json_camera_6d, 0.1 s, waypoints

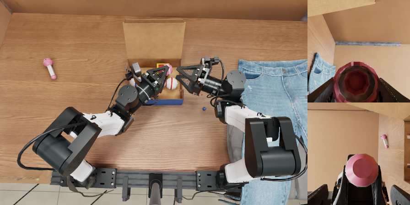R 90 -100 775, -92 -37 15, 2 34 94, 60. L 43 -108 783, 70 -67 23, -2 -34 -94, 41. Camera 910, 0 -33 -94
{"right": {"position": [0.090, -0.100, 0.775], "rotation": [0.402, -0.865, 0.301, 0.021, 0.337, 0.941], "gripper": 0.060}, "left": {"position": [0.043, -0.108, 0.783], "rotation": [-0.711, -0.658, 0.249, -0.017, -0.338, -0.941], "gripper": 0.041}}

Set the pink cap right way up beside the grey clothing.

{"right": {"position": [0.090, -0.099, 0.775], "rotation": [0.398, -0.869, 0.294, 0.025, 0.331, 0.943], "gripper": 0.059}, "left": {"position": [0.043, -0.109, 0.783], "rotation": [-0.713, -0.657, 0.246, -0.014, -0.338, -0.941], "gripper": 0.035}}
